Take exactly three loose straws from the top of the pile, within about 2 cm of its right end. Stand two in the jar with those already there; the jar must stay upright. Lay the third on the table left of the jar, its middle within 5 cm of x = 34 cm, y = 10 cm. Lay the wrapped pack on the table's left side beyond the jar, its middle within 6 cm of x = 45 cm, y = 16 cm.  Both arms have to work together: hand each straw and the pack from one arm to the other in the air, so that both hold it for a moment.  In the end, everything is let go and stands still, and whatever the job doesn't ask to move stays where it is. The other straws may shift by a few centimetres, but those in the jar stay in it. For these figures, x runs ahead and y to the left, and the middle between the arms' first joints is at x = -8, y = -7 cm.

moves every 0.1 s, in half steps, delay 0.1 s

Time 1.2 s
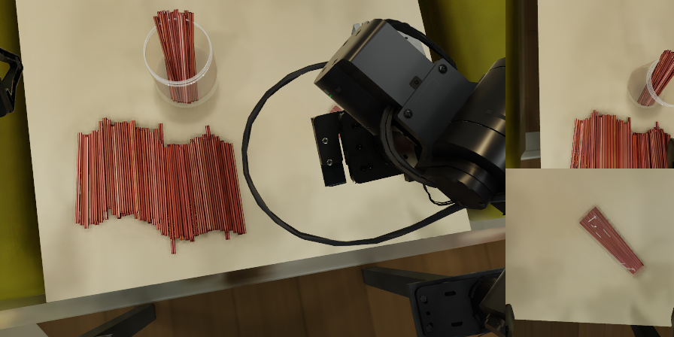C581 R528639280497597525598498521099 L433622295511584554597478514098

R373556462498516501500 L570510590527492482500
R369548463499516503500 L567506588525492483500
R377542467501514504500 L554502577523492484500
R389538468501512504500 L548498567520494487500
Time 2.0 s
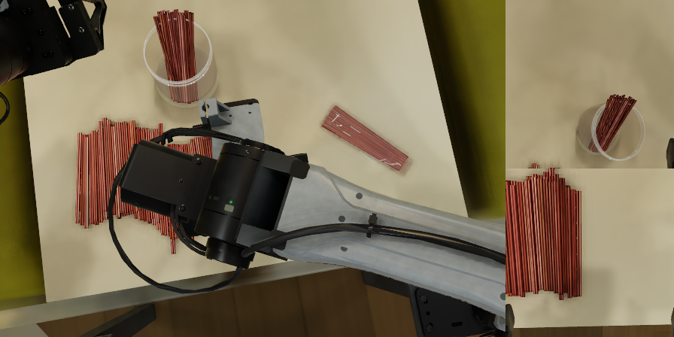C581 R497654269500598520599497516099 L449626311519574564593466512098

R492496498 L503496515506496498500
R496496498 L502496513506498498500
R496498498 L502496513504498499500
R498498497 L502494511506498501500
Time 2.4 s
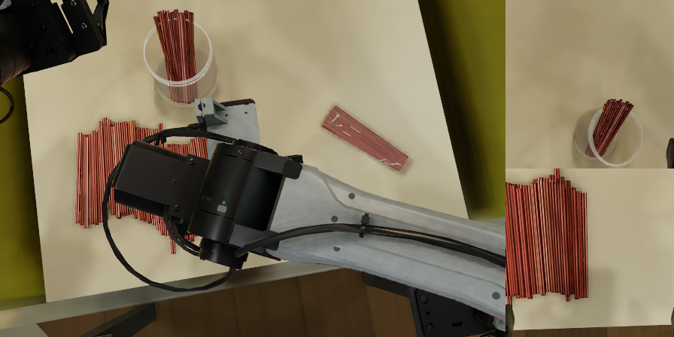C581 R496654269499598520599498514099 L449626311519574565593465512098

L501498509
L502498506
L501500504
R504500502
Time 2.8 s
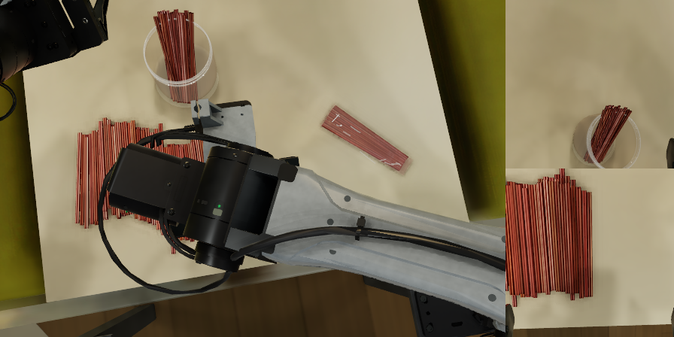C581 R495654268499598520599498514099 L449625313519572567593465512098

R504500502
hold
hold
hold
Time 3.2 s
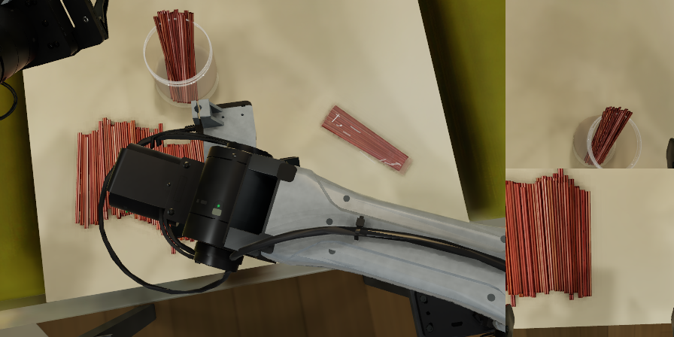C581 R496654268500598520599497514099 L449626313518572567593465512098

hold
hold
R500510493497500502460 L499500498499500498460
R500520486494500502460 L499500498499500498460
R499548467484500501460 L501500497499500498460
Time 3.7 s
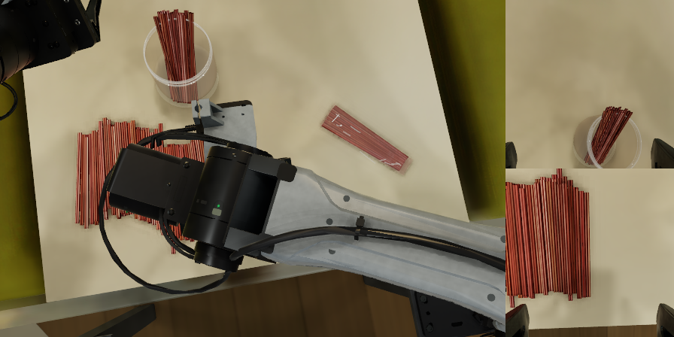C581 R496654268500598520599497514070 L449626313518572567593465512069

R500574447474500501460 L499500498499500498463
R495592436468500502462 L499500498500500500472
R490596432465502505482 L501500497500500500490
R484582444472502505500
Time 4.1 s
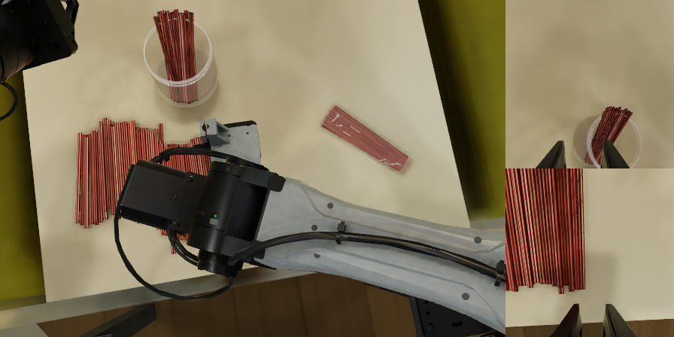C581 R498665262503599510599495514013 L449626313518572567593465512023

R480566456477502506500
R482548469485500506500
R487540477488500503500
R493530483491500501500
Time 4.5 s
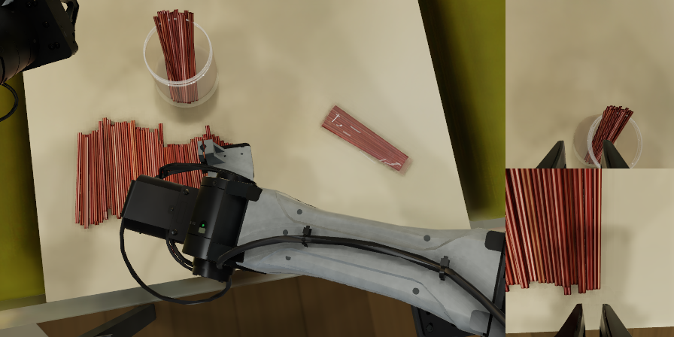C581 R495673258503600504599497514013 L449626313518573566593465513023

R496524483493500500500
R499518484493500500500
R500512486493500500500
R501510487493500500500
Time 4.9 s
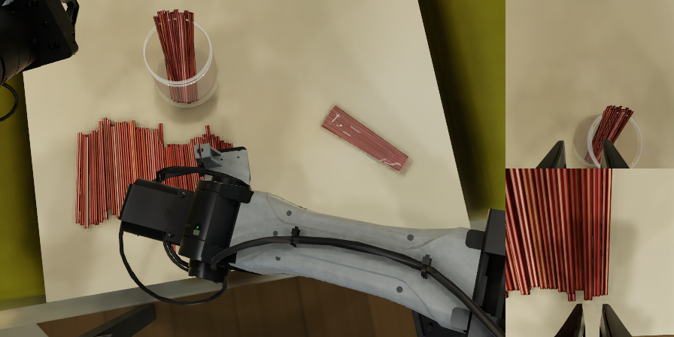C581 R495675257503600503599497515013 L449626313518573566593465513023

R501510487491500501500
R501508487492500503500
R502508489494500502500
R503506493
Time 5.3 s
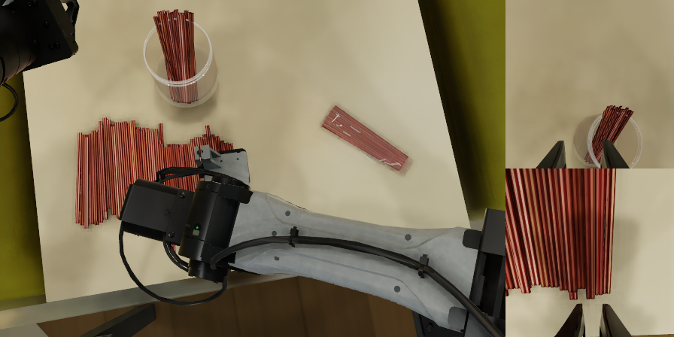C581 R494676256503600501599497515013 L449626313518573566593465513023

R501502497
hold
hold
hold
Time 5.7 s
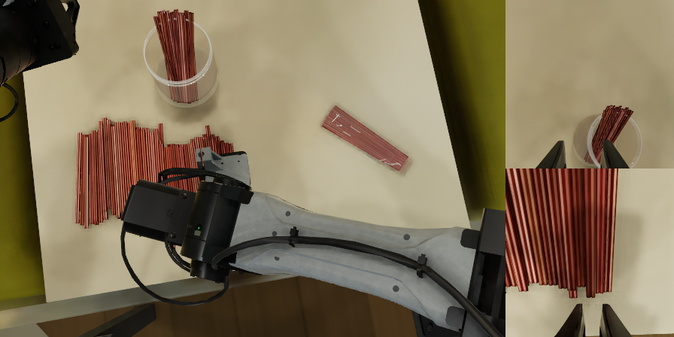C581 R495677256502600500599498515013 L449626313518573566593465512023

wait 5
R500502500
R498504501
R497506502
R495508503
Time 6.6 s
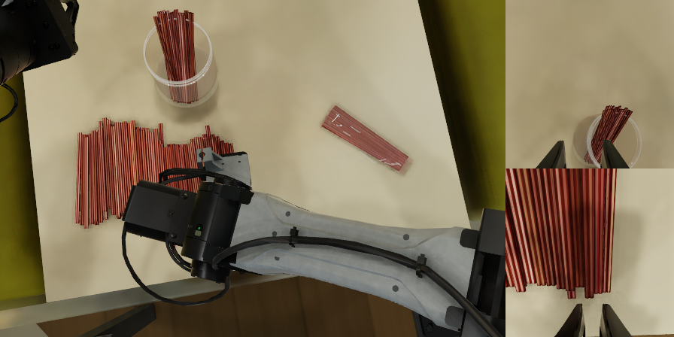C581 R495677256502600500599498515013 L449626313518572567593465512023

R495510503
R497512502
R498512501
R499512503
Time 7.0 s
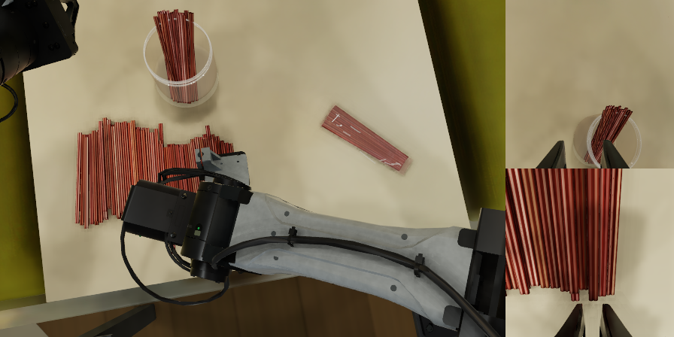C581 R494677256502600500599499515013 L449626313518572567593465512023

R501512502
R501512502499500496500
R501512502
R501510502
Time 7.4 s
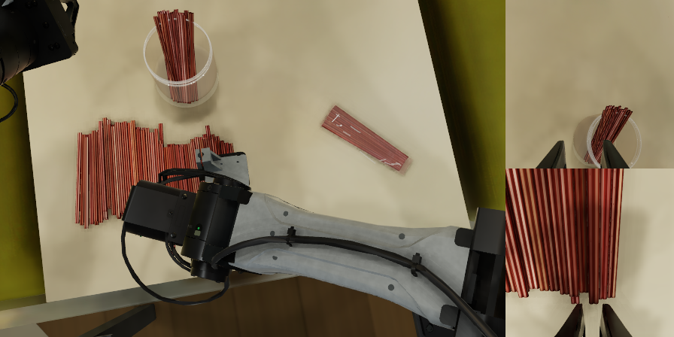C581 R494678256502600500599498515013 L449626313518572567593465512023

R499504503
hold
hold
hold
hold
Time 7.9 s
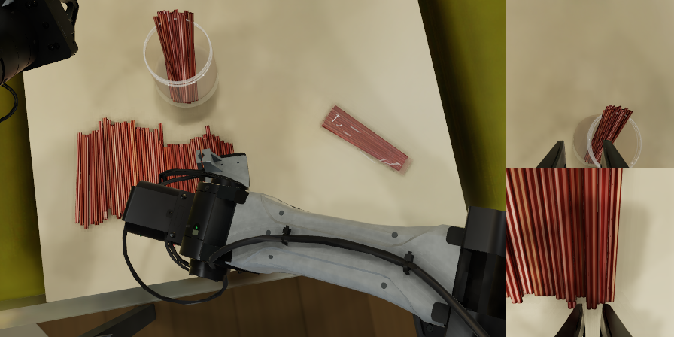C581 R494679256503600500599497515013 L449626313518572567593465512023

R498498501
R498496501
hold
hold
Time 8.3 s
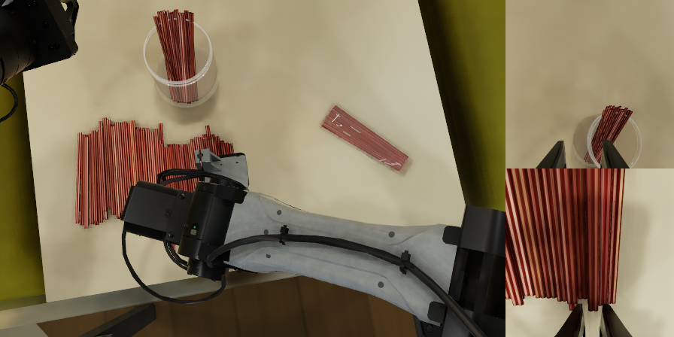C581 R494679256503600500599497515013 L449626313518572567593465512023

hold
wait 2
R500500500500500500495
R500500500500500500495
R500500500500500500495
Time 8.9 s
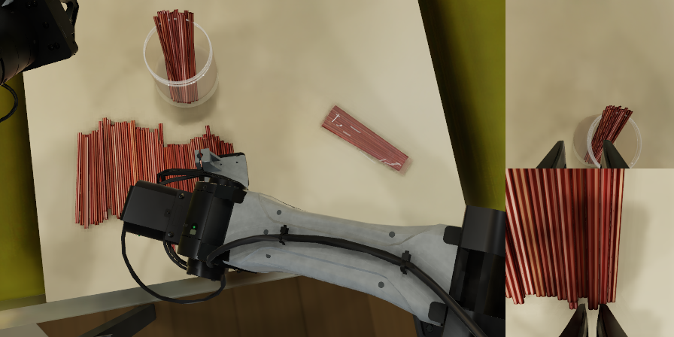C581 R494679256503600500599497515007 L449626313518572567593465512023

hold
hold
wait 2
R498496501 L514502495504506495500
R497492499502500503500 L525504490508512490500
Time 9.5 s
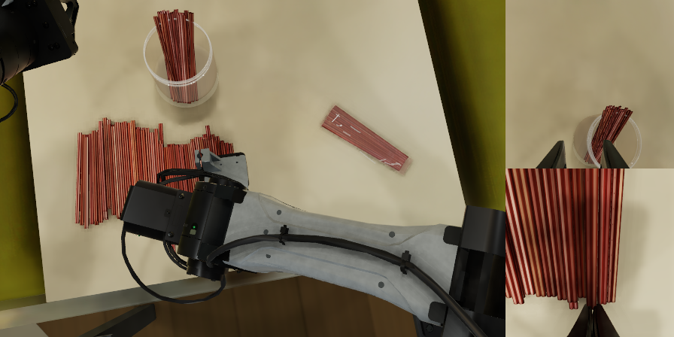C581 R494679256503600500599497515003 L449626312518572567593465512023

R493478507505498511500 L563506475519530478500
R490466514508496516500 L593500466530544465500
R484446537521488531500 L617494459537556455500
R479426555533480545500 L628482464544560451500
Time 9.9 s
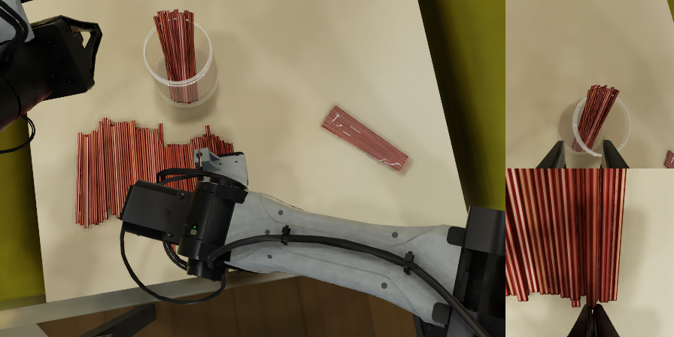C581 R494678256501600501599499515003 L456632306532568566590457501023

R473412581546470561500 L609470479541552458500
R462404601557464570500 L589462488537542465500
R452404612564458577500 L557452502529528475500
R443400616569454581500 L535456505522518483500
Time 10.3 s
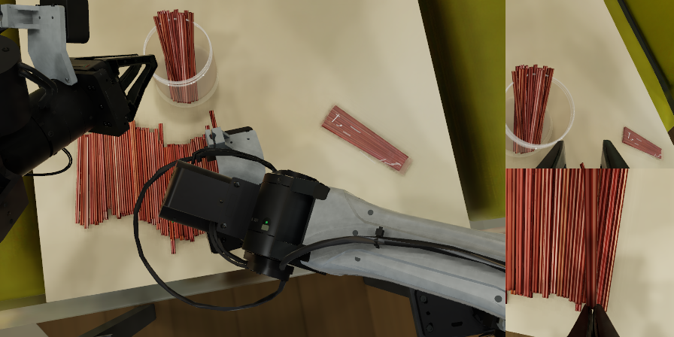C581 R494668266476596516594518528003 L470634301557551564579443476023

R439398609569454577500 L522464504517512489500
R435394600565456575500 L514476503510508493500
R437400571553462563500 L512484499506506494500
R443410548543468553500 L511488498504506495500
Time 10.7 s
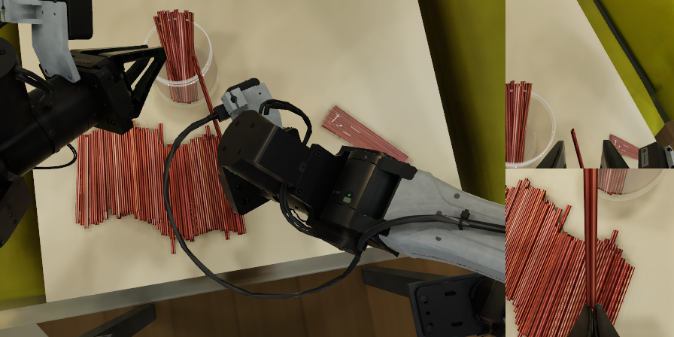C581 R492661282447578532580534550003 L472631302561545565575442469023

R452424522532476541500 L509490499504504495500
R463436510523482530500 L506492498
R476448504517488525500 L502496499
R482454502513490520500
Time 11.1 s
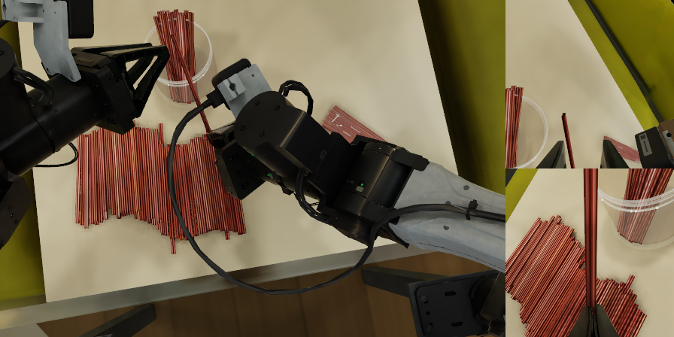C581 R487656286435568535571537560003 L474630302564542565573441467023

R485458503511492519500
R488460503510494518500
R488464503508496516500
R489472502508498512500
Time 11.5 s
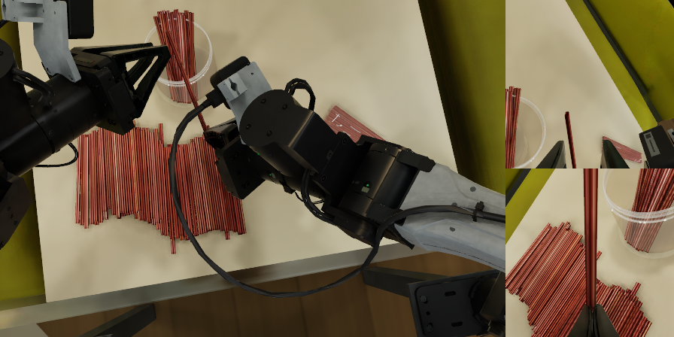C581 R487653286431564535568538563003 L474629302564542564573441466023

R491486501504498507500
R496496501
hold
hold
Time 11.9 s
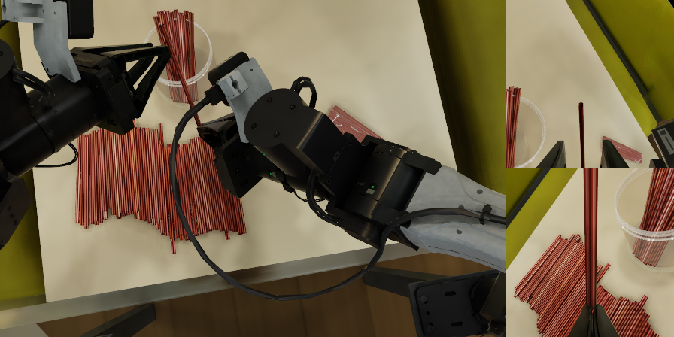C581 R485650286428560536565539565003 L474629302564542564573441466023

R502504499
R502504499
R502504499
R502504499
R502504499
R502504499
R502504499
R502504499 L502504503
R502504499 L503504505
R503504501 L509508513
R503504501 L515512519
R503504501 L520516525
R502504499 L523516530
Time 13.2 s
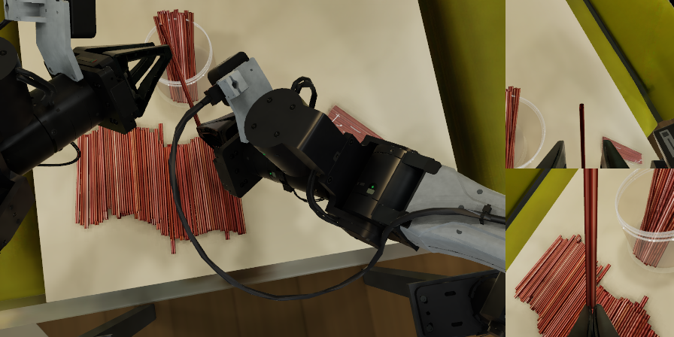C581 R485650286428559536565539565003 L474630302564542564573440467023

L517508529
L516498528
L511488524507500500495
L509484520507500500495
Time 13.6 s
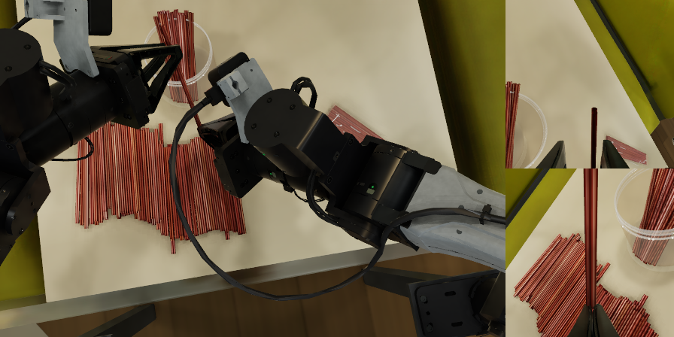C581 R485651286428560536565539565003 L476634304564544563573440468020

L508484519507500500494
L507486517506500501494
L507488517504500499494
L507488517504500499495
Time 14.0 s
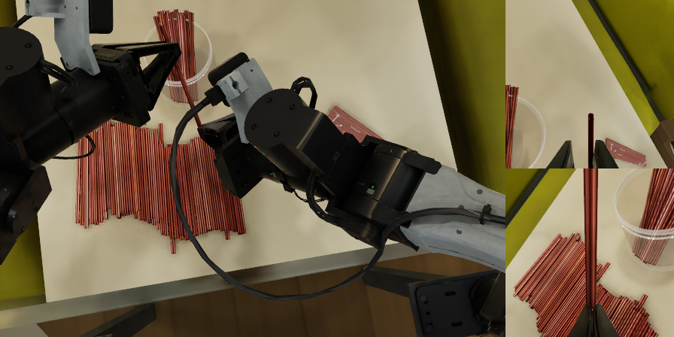C581 R485651286428560536565539565003 L477634305564543564573440468013

L506492513504500499495
L504496507503500501495
L502498503501500502495
hold
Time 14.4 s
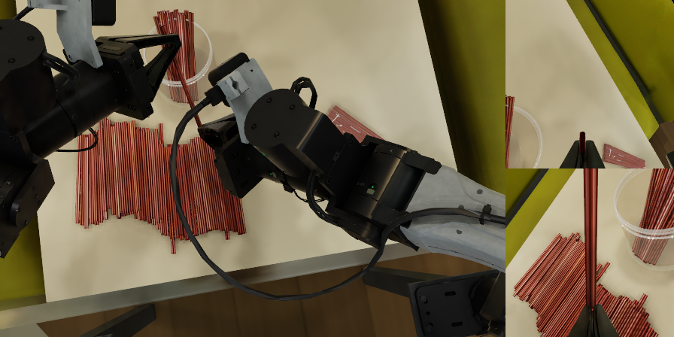C581 R485651286429560536565539565003 L478633306564542564573440466002

hold
hold
hold
hold
hold
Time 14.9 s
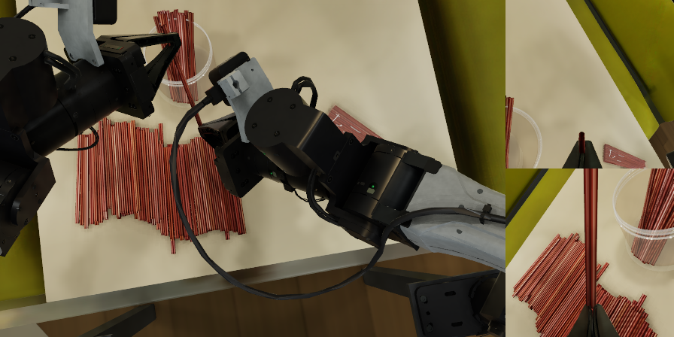C581 R485651287429560536565539565003 L478632306564542564573440466001

R498500501500500500509
R500500500500500500509
R500500500500500500507
hold
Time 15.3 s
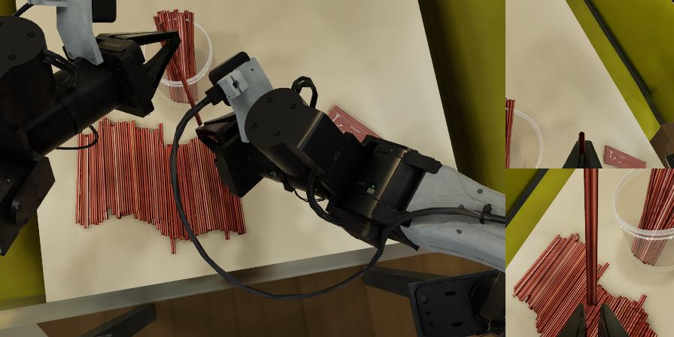C581 R485651287429560536565539565011 L477632307564542565573441466001

L501504497
L501504497
R504504495 L496502505506504501500
R505508489499502498500 L492500513512506504500
R511520473492506491500 L480496535534516511500
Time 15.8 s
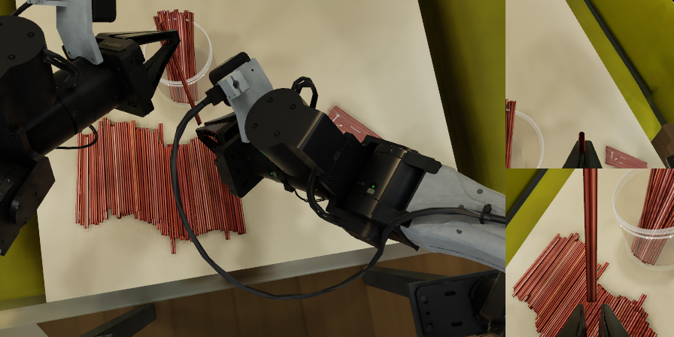C581 R486652286429561536566539564012 L477632307563542565574443465001

R513524458485510486500 L469490555550524517500
R519536442473520470500 L465484567562530521500
R524544436464530457500 L470474566571536522500
R524544436455540444500 L484462552566534518500
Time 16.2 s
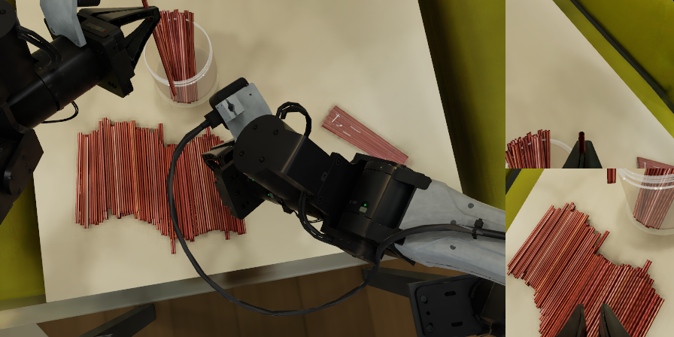C581 R487657278436570531571538559012 L471634316565536567575456451001

R527556436448548434500 L493456536558530514500
R541572432443550423500 L505462514539524508500
R556578426442552418500 L508470504527516504500
R561572430450546425500 L506480498514512500500
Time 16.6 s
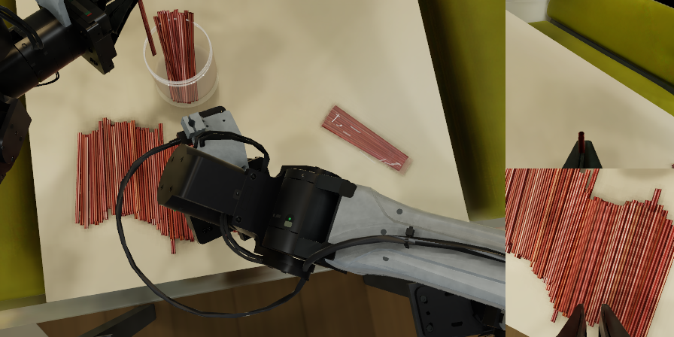C581 R485663269463591520589528537012 L468631323570525567571475435001

R559560434455538434500 L504488499507508500500
R551550446468526449500 L503494498504506499500
R537540458477518462500 L502496499
R528532469487510473500
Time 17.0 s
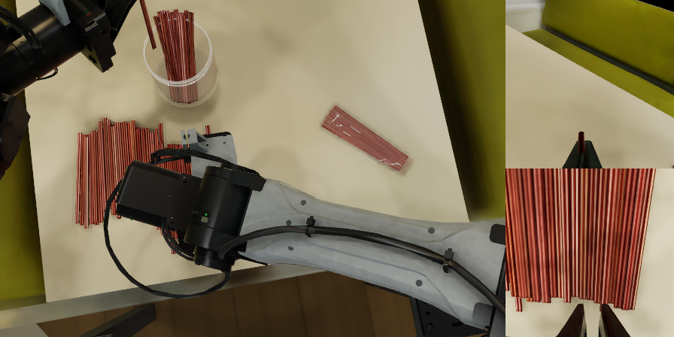C581 R489672261492600505598507518012 L469629323572522565569478431001

R517526479491504480500
R512520485494502487500
R509514489495500489500
R508508490497500492500
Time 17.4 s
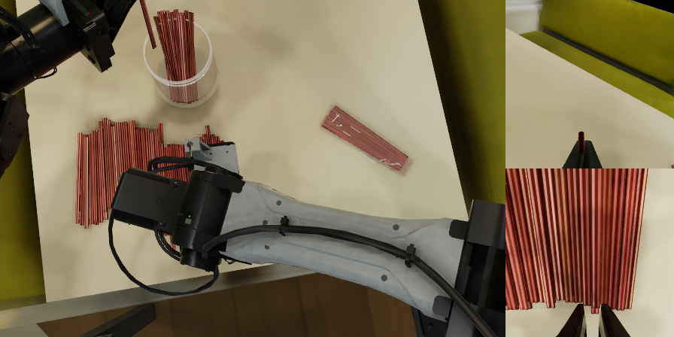C581 R490677259499600501599501515012 L469629322573522565568478430001

R509506492497500492500
R509504492499500491500
R509504492499500491500
R509504492499500491500
R507504493498500494500
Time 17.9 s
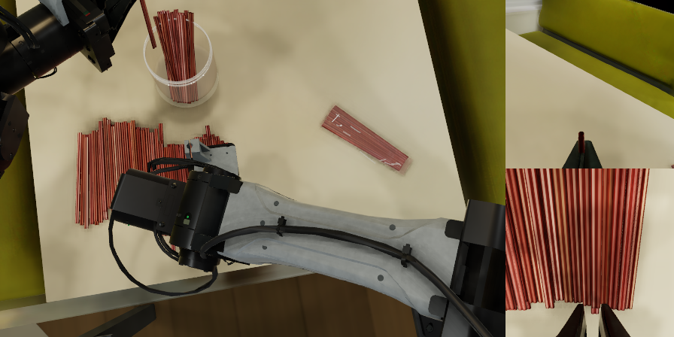C581 R490677258500600501599500515012 L469629322573522565568478430001

R507500496
R504498499
hold
hold
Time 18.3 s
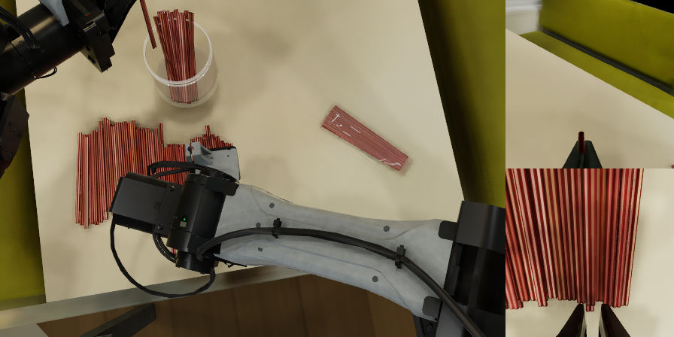C581 R491677258502600500599498515012 L469629322573522565568478430001

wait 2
R498502501 L500508500
R497506499 L499514498
R497506499 L498530497
R496508498 L497546495
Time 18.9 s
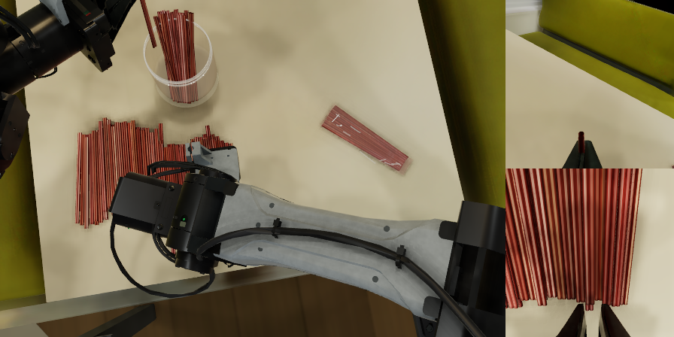C581 R491677258502600500599498515012 L469629323573521565568479430001

R494510499 L496566493
R494510499 L496572493
R494508499 L497548495
R494506499500500500500 L499538496
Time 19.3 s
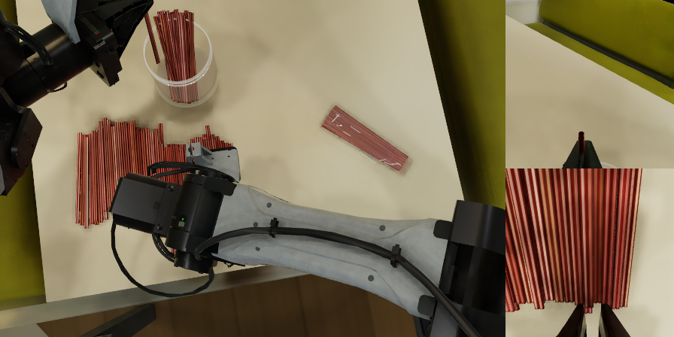C581 R492678257503600500599497515012 L469640321573524564568476431001

R494506499 L498526497506500498500
R494506499 L499534496
R497504499 L498532494
R496502501 L499526496
